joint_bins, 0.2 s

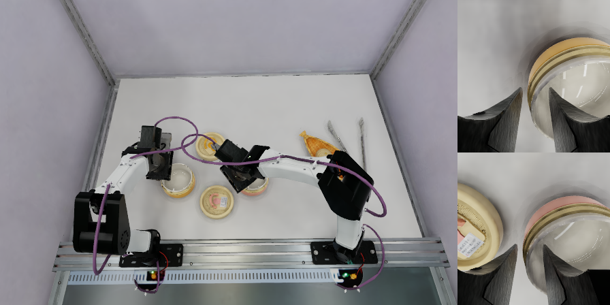R joints 56 107 75 -37 7 18, 224 16 40, 29 22 -93, 61 -79 0, 30. L joints -5 79 45 -35 0 0, 260 284 40, 36 -3 -93, -9 -100 0, 30. Camera -172 36 968, 49 2 -87, -1 -100 -2

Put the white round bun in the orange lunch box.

128 127 129 126 128 128 84 128 128 129 126 129 127 84
